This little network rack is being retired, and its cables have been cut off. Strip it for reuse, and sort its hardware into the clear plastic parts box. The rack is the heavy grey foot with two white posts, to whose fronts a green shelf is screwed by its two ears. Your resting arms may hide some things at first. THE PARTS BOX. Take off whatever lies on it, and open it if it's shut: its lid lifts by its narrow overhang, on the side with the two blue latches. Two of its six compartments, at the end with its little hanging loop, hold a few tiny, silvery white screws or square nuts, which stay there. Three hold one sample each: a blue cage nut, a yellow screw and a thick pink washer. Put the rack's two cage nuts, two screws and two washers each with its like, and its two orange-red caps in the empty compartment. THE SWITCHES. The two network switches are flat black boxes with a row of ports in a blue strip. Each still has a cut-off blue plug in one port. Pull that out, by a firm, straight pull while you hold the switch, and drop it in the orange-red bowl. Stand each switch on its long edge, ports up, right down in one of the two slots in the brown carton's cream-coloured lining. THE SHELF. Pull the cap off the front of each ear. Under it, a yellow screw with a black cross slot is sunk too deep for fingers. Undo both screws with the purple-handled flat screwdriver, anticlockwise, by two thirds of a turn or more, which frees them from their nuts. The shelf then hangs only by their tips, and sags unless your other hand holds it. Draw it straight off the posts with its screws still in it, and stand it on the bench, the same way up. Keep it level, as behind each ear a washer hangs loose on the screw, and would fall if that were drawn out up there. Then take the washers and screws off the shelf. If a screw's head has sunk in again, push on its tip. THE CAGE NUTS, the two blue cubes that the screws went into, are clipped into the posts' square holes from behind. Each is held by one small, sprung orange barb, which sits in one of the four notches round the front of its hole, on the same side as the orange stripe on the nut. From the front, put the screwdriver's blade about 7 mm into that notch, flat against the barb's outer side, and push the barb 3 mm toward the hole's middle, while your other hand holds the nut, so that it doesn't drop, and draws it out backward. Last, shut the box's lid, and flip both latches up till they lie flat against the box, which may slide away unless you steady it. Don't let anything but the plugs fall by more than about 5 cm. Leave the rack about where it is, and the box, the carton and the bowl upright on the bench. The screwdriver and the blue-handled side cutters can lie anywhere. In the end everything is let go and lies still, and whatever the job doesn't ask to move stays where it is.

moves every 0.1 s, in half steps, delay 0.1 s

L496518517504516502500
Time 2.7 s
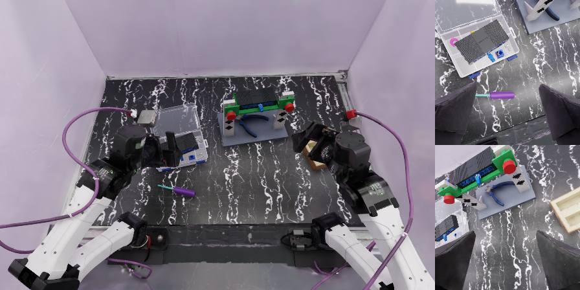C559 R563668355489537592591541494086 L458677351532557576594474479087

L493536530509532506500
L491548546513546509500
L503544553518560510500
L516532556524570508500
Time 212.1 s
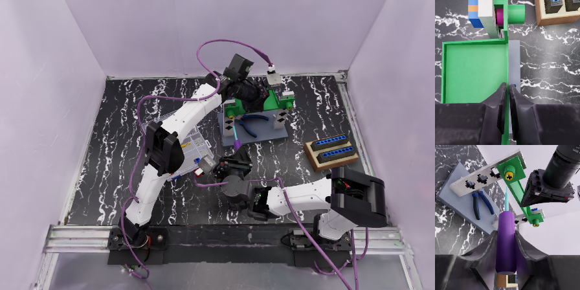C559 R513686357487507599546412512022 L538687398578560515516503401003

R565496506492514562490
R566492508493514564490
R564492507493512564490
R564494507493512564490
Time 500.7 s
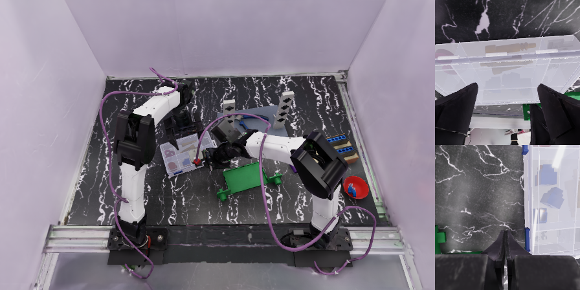C559 R486724357434575491470484594000 L466723383504600492596498529083

R507508519 L500516488494504502500
R512520519494498494500 L500516488494504502500
R513526518494500494500 L500516488494504502500
R512532516493500493500 L500516488494504502500
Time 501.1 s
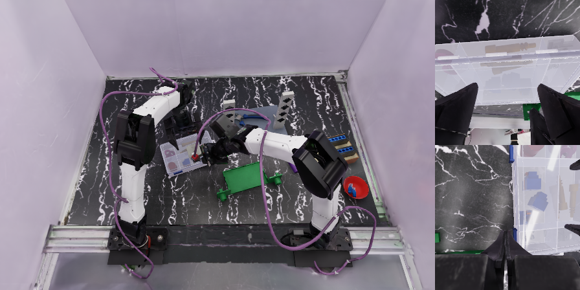C559 R484720359433574493470482594000 L466723383504600492596498529083

R511530514493498493500 L500516488494504502500
R508528516494498494500 L500516488494504502500
R509526514492498495500 L500516488494504502500
R511528507492500495500 L500516488494504502500
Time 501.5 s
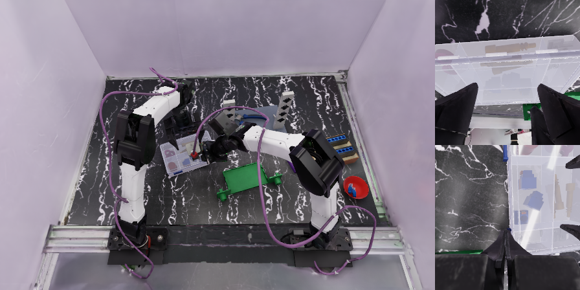C559 R484721362434575493470482594000 L466723383504600492596498529083

R513528501492500495500 L500516488494504502500
R513528501492500495500 L500516488494504502500
R513528501492500495500 L500516488494504502500
R513528501492500495500 L500516488494504502500
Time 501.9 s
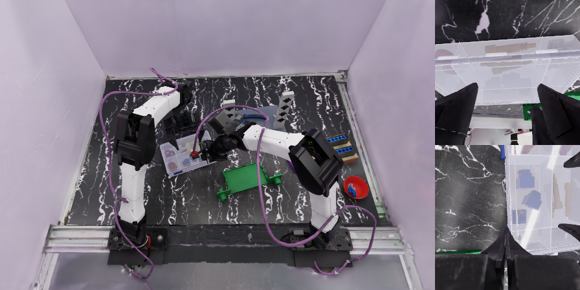C559 R484721362434575493470482594000 L466723383504600492596498529083

R512526500492500495500 L500516488494504502500
R509518499 L500516488494502502500
R506512498 L500516488494504502500
R506512498 L500516488494504502500
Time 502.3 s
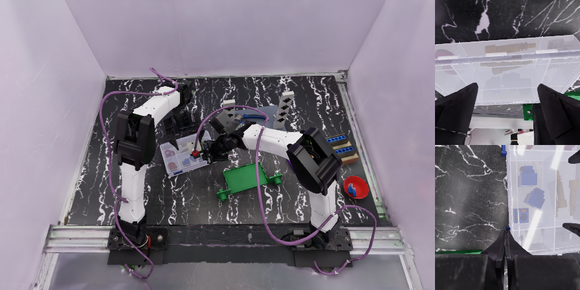C559 R485722362434574491469485594000 L466723383504600492596498529083

R506512498 L500516488494504502500
R506512498 L500516488494504502500
R506512498 L500516488494504502500
R506512498 L500516488494504502500
R506512498 L500516488494504502500
R506512498 L500516488494504502500
R506512498 L500516488494504502500
R506512498 L500516488494504502500
R506500498 L499506491494504502500
R506490498 L500496493494504502500
R508480497 L501486494494504502500
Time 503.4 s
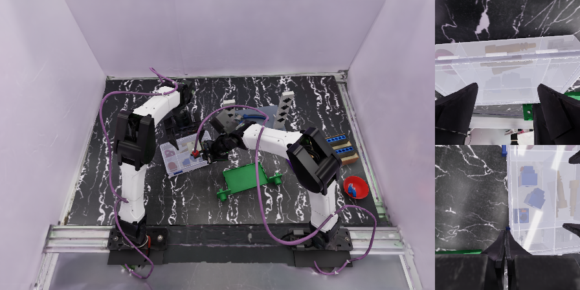C559 R485722362434575490469485594000 L466723383504600492596498529083

R507470496 L502478499
R509450487501500497514 L497460499500504500500
R508430483503500501508 L494440499505504497500
R508404476506500506523 L487414499514504496500
